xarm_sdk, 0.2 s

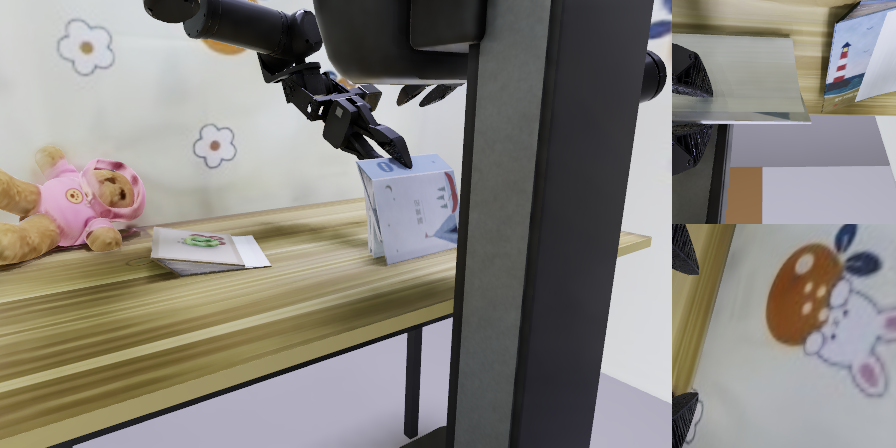R 381 -323 226, 78 25 -57, 29 -96 -3, 92. L 123 -90 130, -81 -25 -53, -54 -1 84, 21. Camera -481 440 240, 81 -53 -24, -55 -83 0
right.set_servo_cartesian([380.6, -323.4, 225.8, -177.3, -55.1, 14.4])
right.set_gripper_position(850)
left.set_servo_cartesian([122.5, -90.1, 130.3, 122.1, -7.3, -77.7])
left.set_gripper_position(189)

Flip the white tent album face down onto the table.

left.set_servo_cartesian([123.2, -90.1, 130.4, 122.1, -7.3, -77.7])
left.set_gripper_position(331)
